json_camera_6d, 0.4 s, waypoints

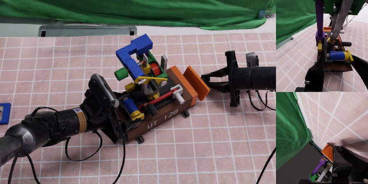R 188 -34 968, -80 -1 60, 14 97 21, 18. L -26 42 861, 74 -14 66, 52 75 -42, 71. Camera 861, 0 -49 -87
{"right": {"position": [0.188, -0.034, 0.968], "rotation": [0.586, -0.251, 0.771, 0.145, 0.968, 0.205], "gripper": 0.018}, "left": {"position": [-0.026, 0.042, 0.861], "rotation": [0.434, -0.651, -0.623, 0.517, 0.746, -0.419], "gripper": 0.071}}

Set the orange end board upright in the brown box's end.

{"right": {"position": [0.177, -0.042, 0.970], "rotation": [0.569, -0.266, 0.778, 0.166, 0.964, 0.208], "gripper": 0.000}, "left": {"position": [-0.026, 0.042, 0.861], "rotation": [0.433, -0.649, -0.626, 0.508, 0.749, -0.425], "gripper": 0.064}}
